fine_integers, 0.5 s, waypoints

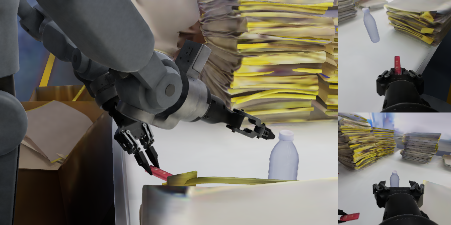R 443 -421 228, 85 18 -50, 21 -98 0, 89. L 325 -207 66, 24 -63 -74, -93 -36 0, 23. Camera -80 -1118 603, 41 83 -37, 90 -44 0
44265,-42122,22844,-26182,-2778,-15078,8852,32497,-20671,6603,21455,-14695,8307,2333

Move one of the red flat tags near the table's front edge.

44258,-42143,22826,-26190,-2775,-15089,8960,28449,-29858,3749,21292,-14847,8210,0
